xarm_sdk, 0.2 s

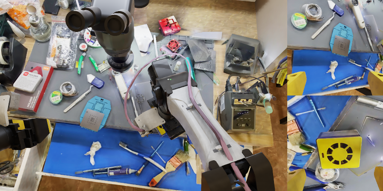R 334 -74 70, -1 0 -100, 80 60 -1, 81. L 247 269 176, 56 -35 -75, 1 -90 43, 75. Camera 128 -30 761, 37 5 -93, 12 -99 0
right.set_servo_cartesian([333.7, -74.1, 69.7, -179.5, -0.1, 127.1])
right.set_gripper_position(731)
left.set_servo_cartesian([247.4, 269.2, 176.0, 149.8, -30.1, 17.1])
left.set_gripper_position(675)

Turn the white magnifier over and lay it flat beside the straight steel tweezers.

right.set_servo_cartesian([333.0, -74.5, 66.9, -179.2, 0.1, 127.3])
right.set_gripper_position(728)
left.set_servo_cartesian([247.4, 268.9, 176.0, 149.8, -30.1, 17.1])
left.set_gripper_position(669)
